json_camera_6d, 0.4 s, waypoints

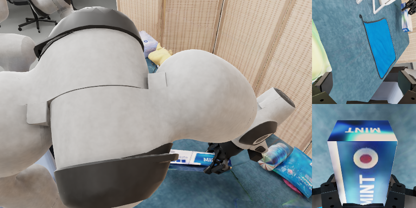R 175 199 731, -43 66 62, -8 65 -75, 51. L -386 -317 1158, 49 85 -18, 7 -24 -97, 85. Camera 698, 0 -76 -65
{"right": {"position": [0.175, 0.199, 0.731], "rotation": [0.898, 0.377, 0.226, -0.084, 0.652, -0.754], "gripper": 0.051}, "left": {"position": [-0.386, -0.317, 1.158], "rotation": [0.867, -0.465, 0.182, 0.072, -0.245, -0.967], "gripper": 0.085}}

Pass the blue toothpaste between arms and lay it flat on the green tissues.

{"right": {"position": [0.063, 0.076, 0.798], "rotation": [0.878, 0.477, 0.053, -0.292, 0.620, -0.728], "gripper": 0.011}, "left": {"position": [-0.338, -0.276, 1.067], "rotation": [0.897, -0.403, -0.181, -0.142, 0.125, -0.982], "gripper": 0.085}}
